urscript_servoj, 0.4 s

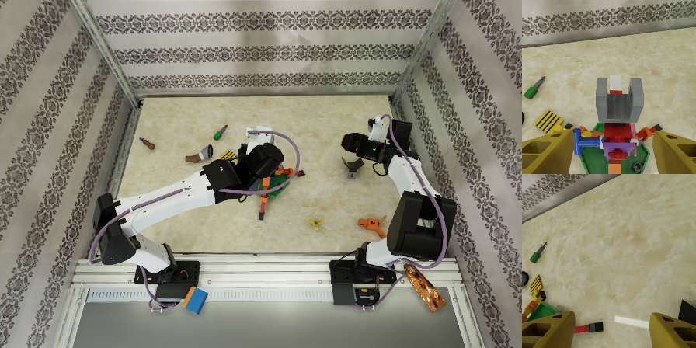R joints -13 83 52 -15 -38 12, 384 -290 170, 67 48 -57, 10 -81 -57, 49. L joints -60 86 78 -34 -41 -31, 280 0 286, 84 -20 -50, -22 -97 1, 53. Camera -173 -11 966, 49 2 -87, 0 -100 -2
servoj([-0.2308, 1.4456, 0.9094, -0.2606, -0.6598, 0.2040]) # right
rq_move(119) # right
servoj([-1.0472, 1.4994, 1.3668, -0.5927, -0.7160, -0.5461]) # left
rq_move(109) # left

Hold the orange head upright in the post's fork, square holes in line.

servoj([-0.3124, 1.3719, 0.8907, -0.5086, -0.5091, 0.6382]) # right
rq_move(118) # right
servoj([-1.0472, 1.4994, 1.3669, -0.5907, -0.7160, -0.5461]) # left
rq_move(106) # left
